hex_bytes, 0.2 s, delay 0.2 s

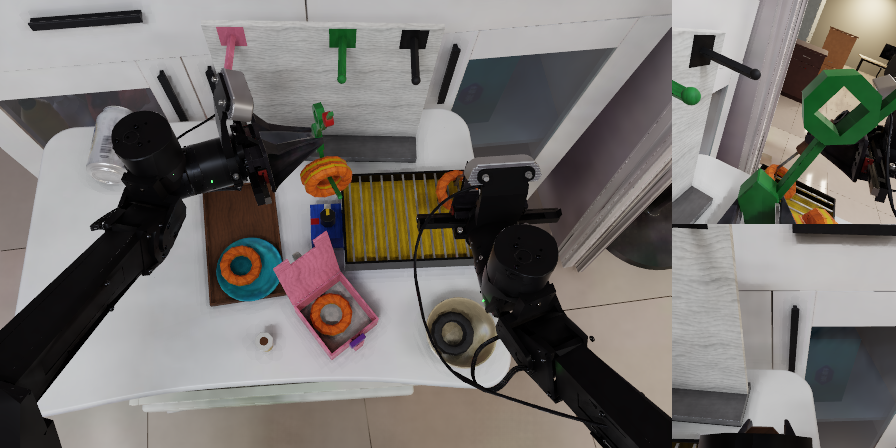R 180 595 317, -5 22 97, 100 0 5, 16. L -29 539 329, 95 1 31, 29 -36 -89, 18. Camera 761, 0 93 38, 100 0 0

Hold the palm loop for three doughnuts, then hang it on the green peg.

89380772D8038BE804FFF800800800800800800FFF
